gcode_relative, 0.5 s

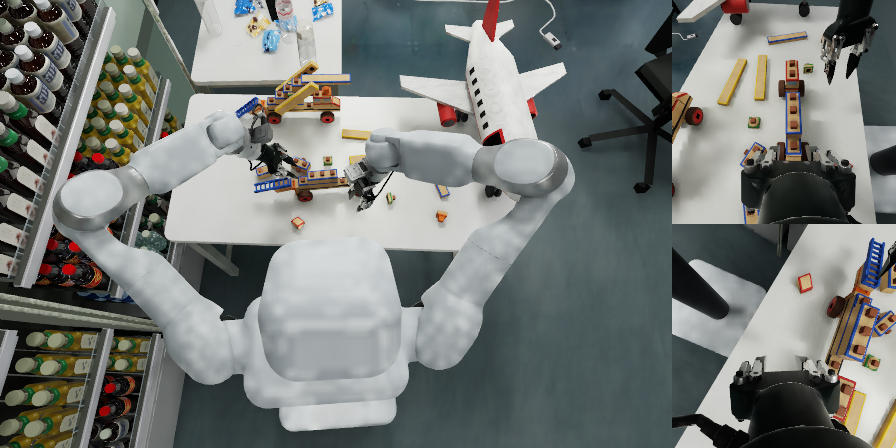R 405 -101 117, -9 22 -97, 92 40 0, 47. L 512 75 153, 1 -50 -87, -100 -3 0, 41. Camera -27 -25 1216, 32 -1 -95, -6 -100 -1

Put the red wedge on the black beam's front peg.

T1 G91 G1 X-15.1 Y52.1 Z-4.1 A0.1 B0.3 C6.5 S47.4
T2 G91 G1 X0.9 Y53.0 Z-3.1 A0.0 B0.0 C-0.1 S41.3
